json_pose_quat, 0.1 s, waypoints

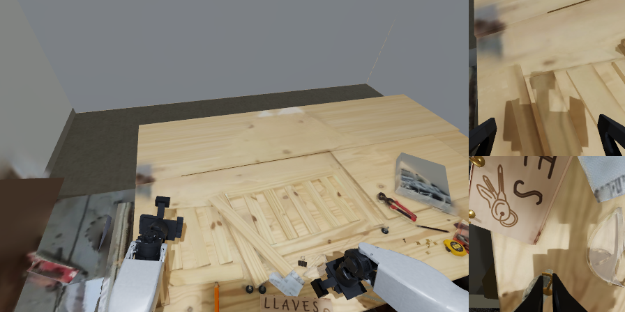R 399 -288 75, 1 0 -100, 95 32 1, 8. L 599 275 138, 79 6 -61, -2 -99 -13, 89. Base. Camera 155 60 866, 73 -3 -68, -1 -100 3
{"right": {"position": [0.399, -0.288, 0.075], "rotation": [0.003, 0.585, 0.811, 0.001], "gripper": 0.008}, "left": {"position": [0.599, 0.275, 0.138], "rotation": [0.055, -0.897, 0.040, -0.437], "gripper": 0.089}, "base": [0.000, 0.000, 0.000]}

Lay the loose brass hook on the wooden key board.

{"right": {"position": [0.388, -0.239, 0.074], "rotation": [0.007, 0.592, 0.806, 0.001], "gripper": 0.000}}
